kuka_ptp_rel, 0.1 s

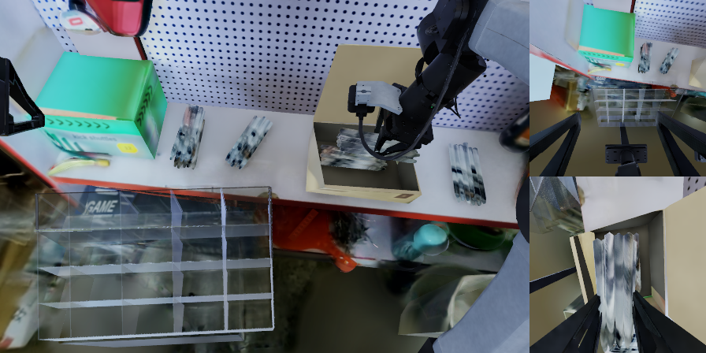R joints -7 113 96 -73 -14 -83, 379 -234 121, 3 25 -97, 97 -23 -3, 39. L joints 13 78 98 -83 6 10, 279 275 312, 45 0 -89, 1 -100 1, 98. Camera 56 -3 550, 51 -4 -86, -5 -100 2

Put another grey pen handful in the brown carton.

R: PTP_REL {A1 0.27, A2 0.28, A3 0.40, A4 -0.13, A5 -0.06, A6 -0.12}
R: GRIP(34.2)
